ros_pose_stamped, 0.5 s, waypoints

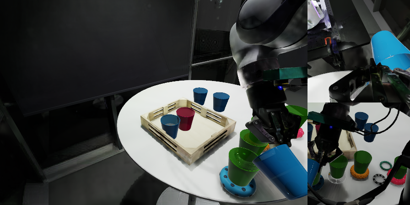R 356 196 166, -64 27 -72, 35 94 4, 5. Camera 286 563 448, 76 -42 -49, -51 -86 -4
pose: {position: {x: 0.3556, y: 0.1958, z: 0.1655}, orientation: {x: -0.155, y: -0.914, z: -0.085, w: 0.365}}
gripper: {position: 0.0054}

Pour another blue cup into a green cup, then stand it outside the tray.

pose: {position: {x: 0.3792, y: 0.1924, z: 0.1595}, orientation: {x: -0.149, y: -0.819, z: -0.091, w: 0.546}}
gripper: {position: 0.0000}
